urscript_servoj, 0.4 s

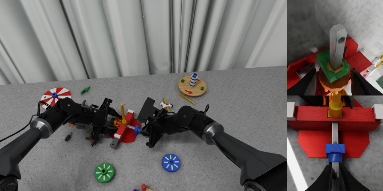R joints 19 101 -70 42 39 -74, 383 -73 29, 30 54 -78, 89 -46 2, 8. L joints -20 115 -91 -47 48 -50, 428 24 31, 20 -66 -72, 73 -39 56, 40. Camera 2 -30 654, 66 -7 -75, -10 -99 0
servoj([0.3381, 1.7632, -1.2160, 0.7352, 0.6885, -1.2869]) # right
rq_move(236) # right
servoj([-0.3536, 2.0104, -1.5877, -0.8149, 0.8464, -0.8645]) # left
rq_move(152) # left

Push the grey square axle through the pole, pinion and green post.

servoj([0.3314, 1.7655, -1.2148, 0.7405, 0.6899, -1.2963]) # right
rq_move(255) # right
servoj([-0.3499, 2.0094, -1.5895, -0.8026, 0.8384, -0.8703]) # left
rq_move(139) # left
